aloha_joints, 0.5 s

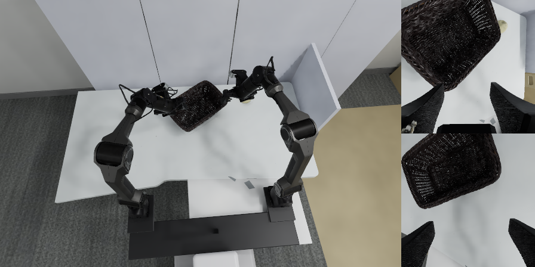R joints 14 106 -97 20 71 -5, 397 -132 229, 15 39 -91, 27 -90 -35, 100. L joints -14 96 -75 -36 54 3, 368 108 226, 25 -55 -80, -4 -83 56, 61. Camera -195 48 1072, 46 -3 -89, -7 -100 -1
[-0.249, 1.676, -1.314, -0.623, 0.938, 0.046, 0.61, 0.253, 1.848, -1.697, 0.344, 1.239, -0.080, 1.00]

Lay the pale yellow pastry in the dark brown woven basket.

[-0.315, 1.620, -1.109, -0.191, 0.654, -0.600, 0.60, 0.096, 2.096, -1.766, 0.198, 0.977, -0.304, 1.00]
